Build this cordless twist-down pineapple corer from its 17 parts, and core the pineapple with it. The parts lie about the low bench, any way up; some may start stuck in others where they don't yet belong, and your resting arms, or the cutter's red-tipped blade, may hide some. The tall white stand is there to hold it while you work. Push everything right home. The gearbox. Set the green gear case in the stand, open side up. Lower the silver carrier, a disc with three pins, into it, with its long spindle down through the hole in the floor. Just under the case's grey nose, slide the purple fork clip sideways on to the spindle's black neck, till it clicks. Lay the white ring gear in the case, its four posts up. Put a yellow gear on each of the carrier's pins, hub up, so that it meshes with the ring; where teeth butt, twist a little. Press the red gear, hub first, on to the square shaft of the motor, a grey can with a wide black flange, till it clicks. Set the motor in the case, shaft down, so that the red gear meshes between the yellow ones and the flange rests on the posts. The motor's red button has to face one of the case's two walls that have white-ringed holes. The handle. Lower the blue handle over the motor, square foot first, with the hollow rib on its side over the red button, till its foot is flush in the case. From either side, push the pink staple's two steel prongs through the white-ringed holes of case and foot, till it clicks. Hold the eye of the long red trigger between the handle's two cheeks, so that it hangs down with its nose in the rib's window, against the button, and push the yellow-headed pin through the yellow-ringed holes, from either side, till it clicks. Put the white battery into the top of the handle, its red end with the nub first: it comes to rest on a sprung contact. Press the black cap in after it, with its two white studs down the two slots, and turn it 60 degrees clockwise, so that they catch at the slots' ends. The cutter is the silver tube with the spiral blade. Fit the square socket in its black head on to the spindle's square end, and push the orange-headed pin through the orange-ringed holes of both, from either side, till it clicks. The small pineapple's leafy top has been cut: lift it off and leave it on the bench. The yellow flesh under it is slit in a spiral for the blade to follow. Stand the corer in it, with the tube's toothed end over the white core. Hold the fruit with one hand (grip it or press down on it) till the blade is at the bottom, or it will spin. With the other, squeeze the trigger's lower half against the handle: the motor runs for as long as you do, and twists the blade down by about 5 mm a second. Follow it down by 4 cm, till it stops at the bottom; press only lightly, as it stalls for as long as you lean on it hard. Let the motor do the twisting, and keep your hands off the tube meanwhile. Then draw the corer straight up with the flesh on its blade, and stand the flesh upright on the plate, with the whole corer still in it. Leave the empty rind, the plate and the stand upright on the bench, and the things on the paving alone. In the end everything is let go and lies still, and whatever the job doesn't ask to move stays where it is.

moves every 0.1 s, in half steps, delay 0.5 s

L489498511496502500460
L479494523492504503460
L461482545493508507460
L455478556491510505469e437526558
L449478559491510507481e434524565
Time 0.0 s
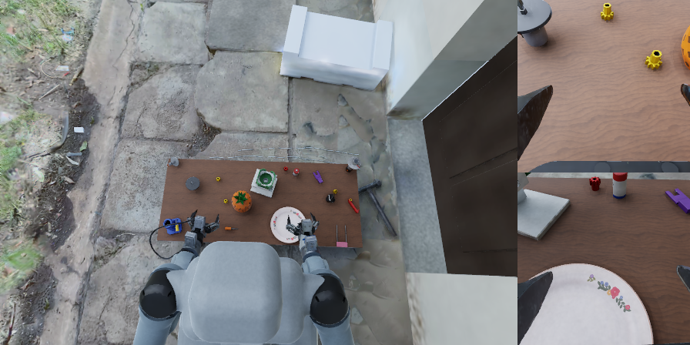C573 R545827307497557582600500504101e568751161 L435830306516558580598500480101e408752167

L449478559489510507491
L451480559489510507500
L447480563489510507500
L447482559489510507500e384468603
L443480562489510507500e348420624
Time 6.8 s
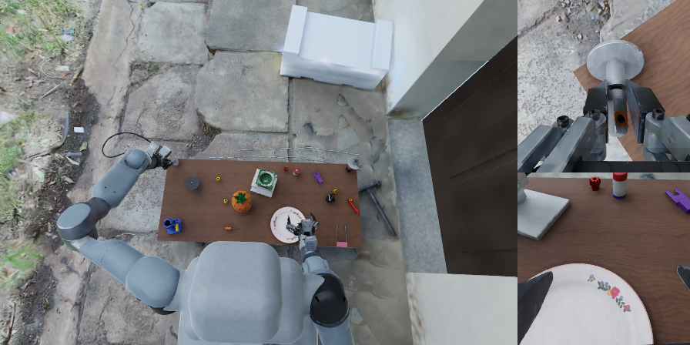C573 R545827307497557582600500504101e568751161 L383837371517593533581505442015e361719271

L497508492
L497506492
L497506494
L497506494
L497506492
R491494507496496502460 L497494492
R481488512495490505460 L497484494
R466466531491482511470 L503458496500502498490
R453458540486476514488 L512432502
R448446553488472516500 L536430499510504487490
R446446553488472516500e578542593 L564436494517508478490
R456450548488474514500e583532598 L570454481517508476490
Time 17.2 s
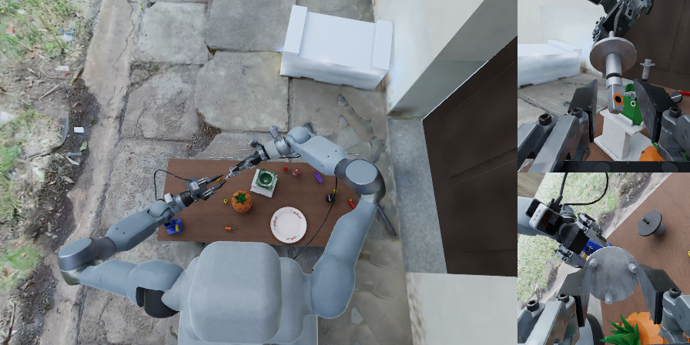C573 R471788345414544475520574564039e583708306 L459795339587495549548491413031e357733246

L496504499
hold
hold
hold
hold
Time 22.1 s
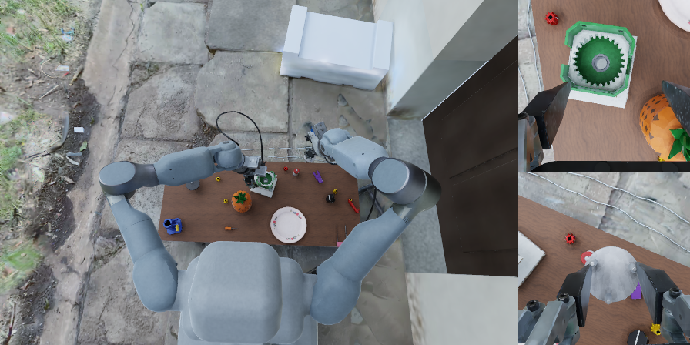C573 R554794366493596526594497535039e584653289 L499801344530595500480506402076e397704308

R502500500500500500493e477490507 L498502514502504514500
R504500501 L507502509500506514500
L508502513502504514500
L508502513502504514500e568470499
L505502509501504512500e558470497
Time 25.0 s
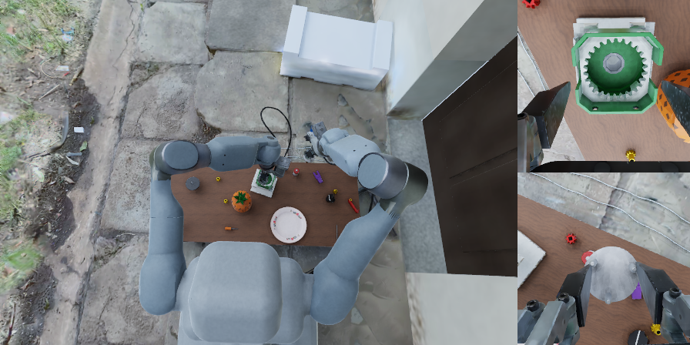C573 R554794366494596526593496535039e575649291 L505809349501600499467499405076e437684317

L498506500
hold
hold
hold
hold
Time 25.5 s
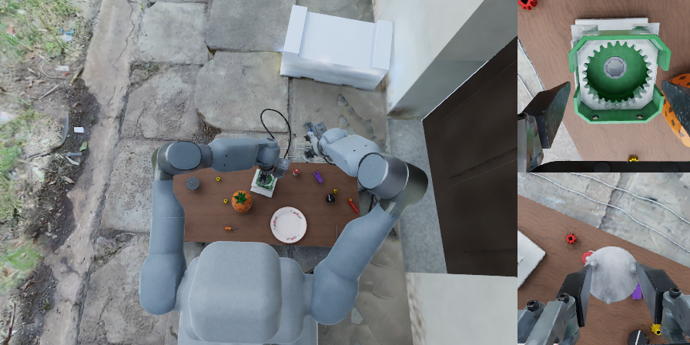C573 R554794366494596526593496535039e575649291 L505812349501600499466499406076e438685317

L500508498
L500512496
L500516496
L501516496
L502512498
L500510500500500502486
L500512500502500502486
L500510500500500500489
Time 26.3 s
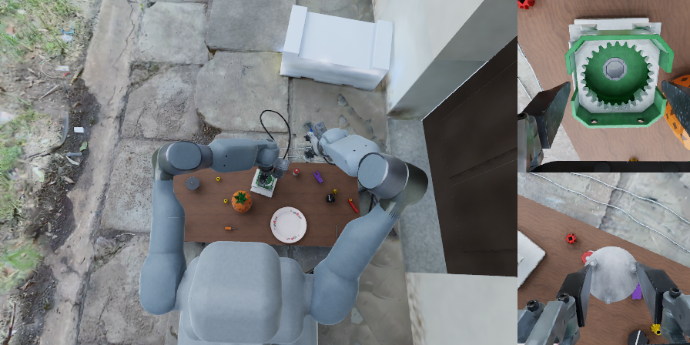C573 R554794366494596526593496535039e575649291 L505814349502600499466499406076e438686318

L500508498500500500493
L500508498500500500493
L500508498500500500493
L500508498
L500508498
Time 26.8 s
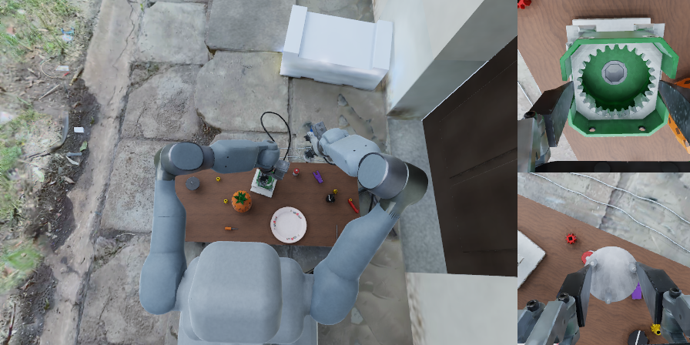C573 R554794366494596526593496535039e575649291 L505816349501600499467499406070e439688318

L500508498
L500508498
L500508498
L500508498
L500506498
L500506498
L500508498
L500508498
L500506498
L500506498
L500498498
L500488498
L500470498
L500454500
L502444502
L502442500
L502454500
L504468500
L504484498
L504490500e506488497
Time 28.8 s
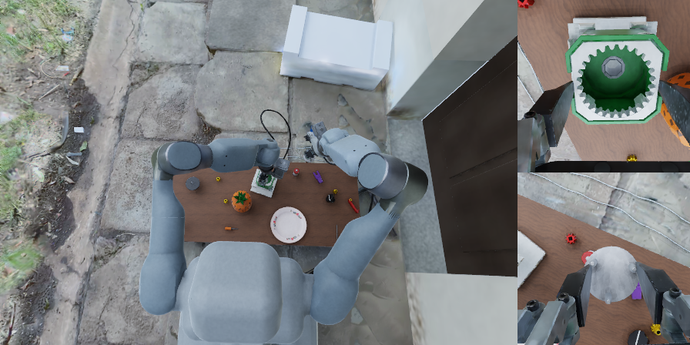C573 R554794366494596526593496535039e575649291 L505810349501600499467499406069e438684317

L502494498
hold
hold
hold
hold
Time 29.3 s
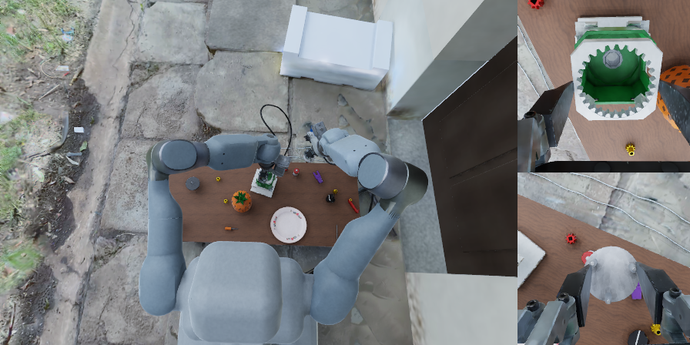C573 R554794366494596526593496535039e575649291 L505803348501600498467499406069e437679316

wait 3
L492486499502502498490
L484470500503502496490
L478470499512508486490
L479478495521516477490
L473484481521518475490e406474476
L477484477519518475490e416472470
L469486482519518477490
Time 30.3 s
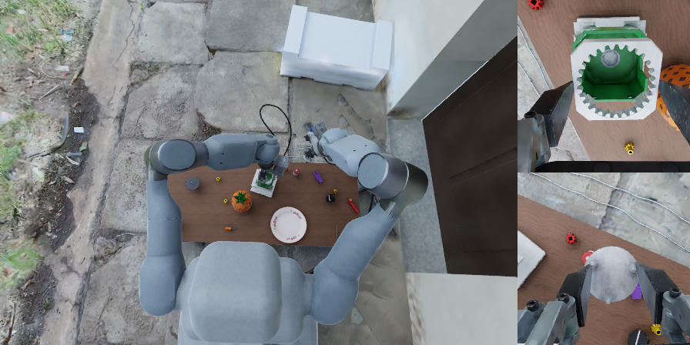C573 R554794366494596526593496535039e575649291 L504801348502600500466500406069e434676315

L468488484519518477490
R485496492 L469488482519516475490
R468494486 L472488483521516475490
R445490479 L474492483518514480490e431504464
R432488474498500500490 L478494483512512484490e446506469
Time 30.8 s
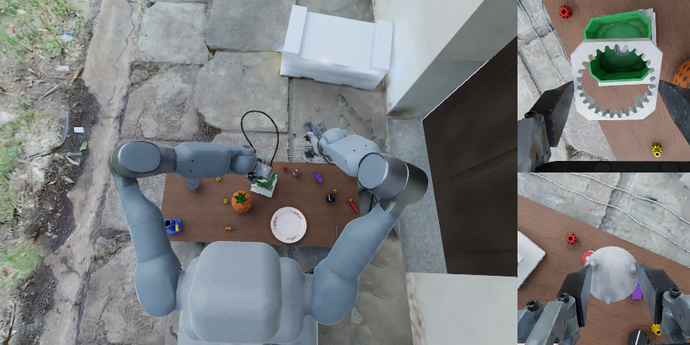C573 R554794366494596526593496535039e575649291 L499795349523596517457526413069e414671310

R428486471 L481492490512512484490
R430488469500500500504 L479492493514510484490
R430488469e503496496 L479494493514510484490
R427488467498500500490e512502497 L481494490512510484490
R451492478 L485498496507504491490
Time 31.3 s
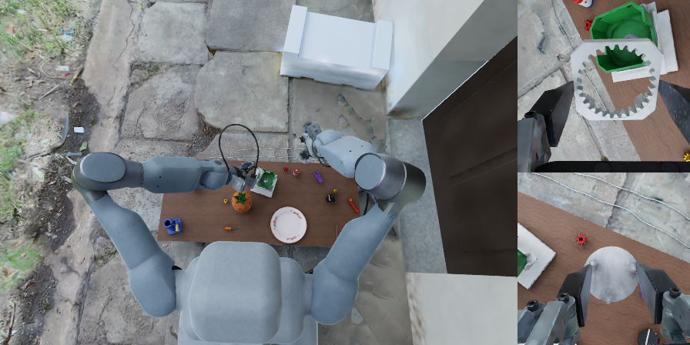C573 R546792363495596526594496534039e573647291 L492790346547583529453552428069e391672300

R451494478498500500504 L485498494507506491490
R444492475 L487490494512510486490
R426488469500498500490e511510505 L475496495512508484490
R455492481e535522504 L485500496507506489490
R448500474498500502504 L483502496507506489490
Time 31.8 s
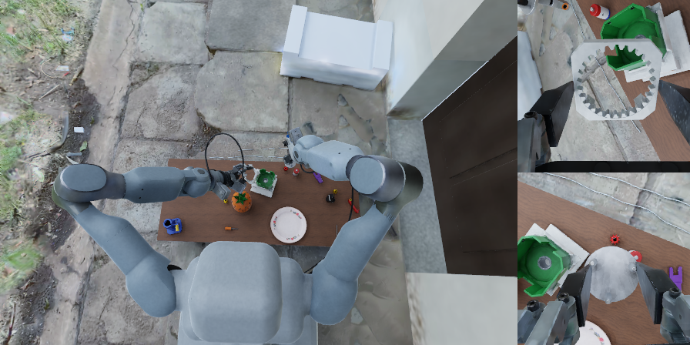C573 R531789357495596526594496533039e570645290 L488787345559573534455565439069e381675293

R440502471 L484492498514510486490
R432502468498498500490e505528522 L473498497512508486490
R449526476498498500504e526554533 L473496495514510482490e464536466
R457550475 L469492496519514477490e463544464
R474540483 L476502499510506487490
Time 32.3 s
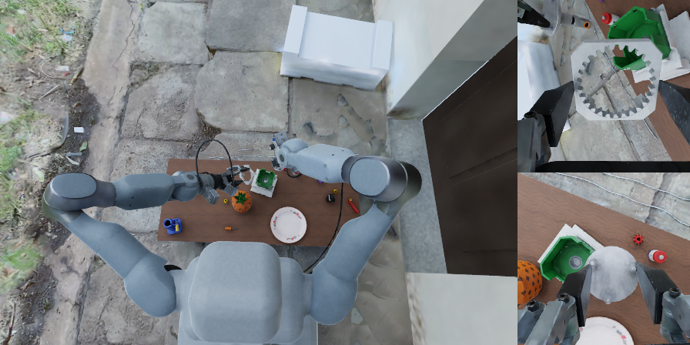C573 R518787352496596526595495531039e570647292 L486784344571561535459577451069e373680286

R500500500 L500500500500500500490
R500500500 L500500500500500500490
R498504498
R497508492 L492506503
R500504496 L498504500
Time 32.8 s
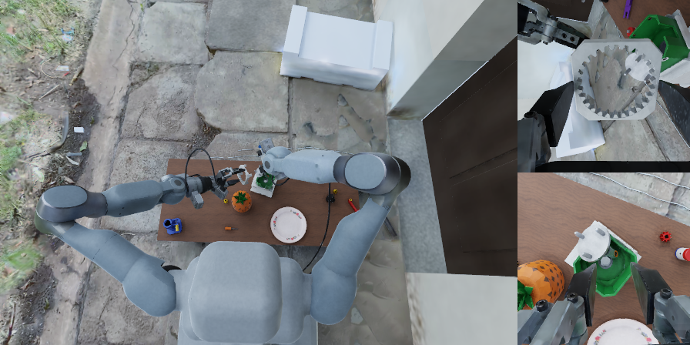C573 R506793346496597525595496532031e570653297 L480781342583544535468588465069e366685279

hold
R500502496
hold
hold
hold
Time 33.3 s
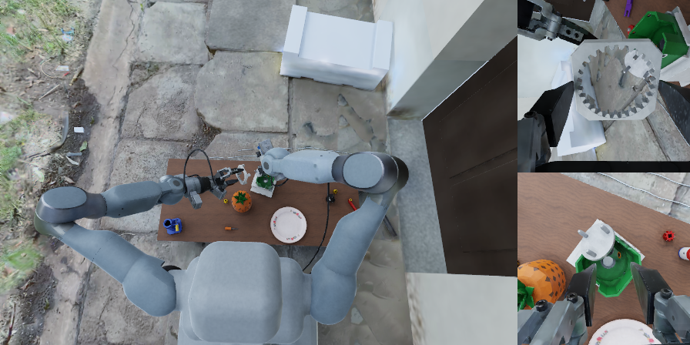C573 R506793347496597526595496532031e570654297 L480781342583544535468588465069e366687279

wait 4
L503498494505512491490
L508498487510522485490
Re531528504 L503504492512522482490
Re539534505 L505502491512524482490
R493500491506492513540 L505502491512524482490
R488496487515482522540 L505500493512524482490
R495496476515482524540 L505502493512524482490
R497498474515482524531 L505502493512524482490
R497496476515480524519e584538461 L505502493512524482490
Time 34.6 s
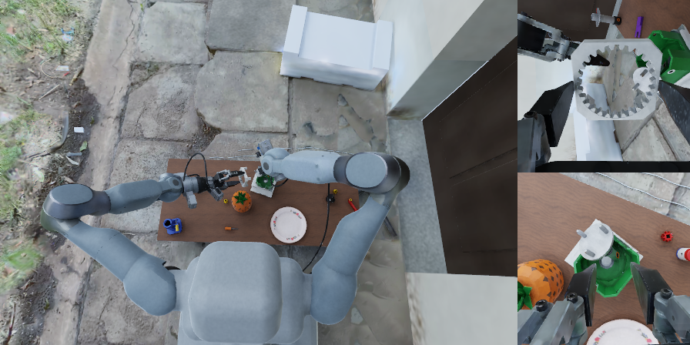C573 R507793347496597526595495532031e575657297 L482780338593530522475594478069e368691283

R499498476515480524509e582542459 L505502493512524480490
R497500476515482526500 L507502493512524482490
R497500476515482526500 L507504493512524482490
R499500476515482524500 L504502500507514489490
R499500478515482524500 L501504506
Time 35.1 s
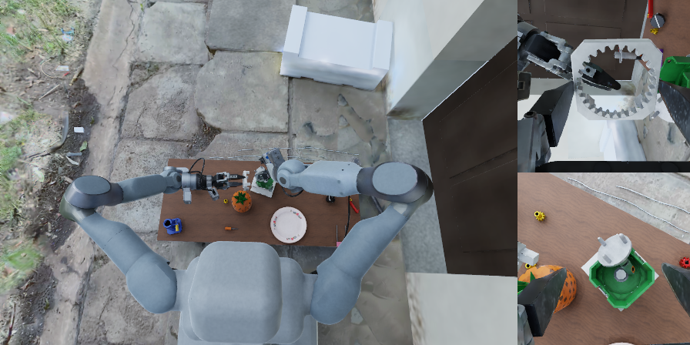C573 R503790345471588538587507550089e591663290 L484778334599512502488599493069e374700292

R499500480515482524500 Le493506493
R502502482515482524500 Le491506493
R502502486515484524500
R502502486515484524500
R502502486517482522500e524552483
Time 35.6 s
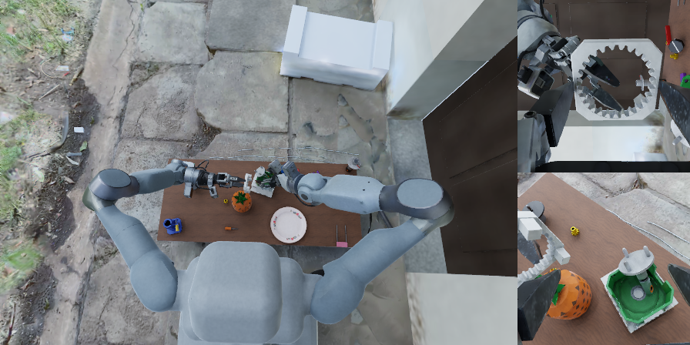C573 R500788340444570544572516567090e606673282 L486779332599501487499600501069e381707298

R504502487517482522500e521552487
R503500490517484524500
R503500490517482524500
R502502488517482524500
R501502492519482524500e508570497
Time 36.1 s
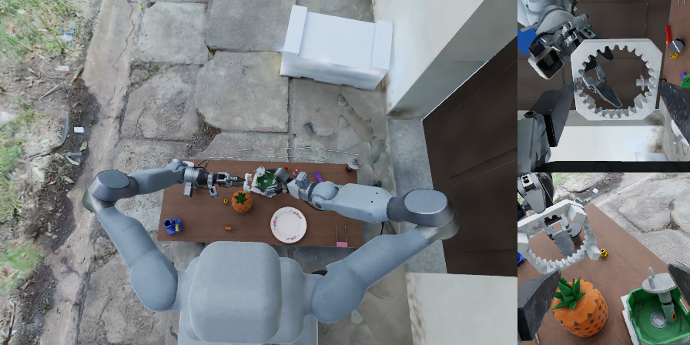C573 R498786334423548541554518582090e613684277 L486778332599501486500600501069e381708298

R499504490517482520500e509574493
R503502496515486520500
R502500498512490515500
R500504496510488515500e502560488
R499498492514484518500e513594462
